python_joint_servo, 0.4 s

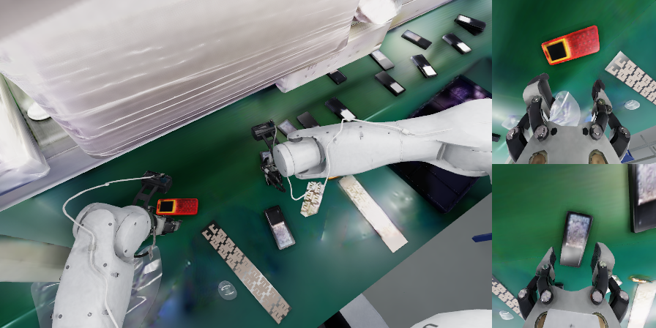R joints -6 -65 -17 -76 31 56 22, 520 -137 43, 37 -6 -93, -15 -99 1, 71. L joints 31 -53 -32 -73 31 -19 -69, 516 232 83, 19 -20 -96, -72 -70 0, 73. Camera 280 119 768, 36 -23 -91, -52 -86 1
right.servo_j([-0.113, -1.136, -0.295, -1.323, 0.549, 0.973, 0.377])
right.gripper.move(0.071)
left.servo_j([0.548, -0.919, -0.565, -1.273, 0.546, -0.329, -1.199])
left.gripper.move(0.073)

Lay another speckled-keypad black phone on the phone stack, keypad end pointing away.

right.servo_j([-0.036, -1.227, -0.434, -1.238, 1.014, 0.999, 0.078])
right.gripper.move(0.072)
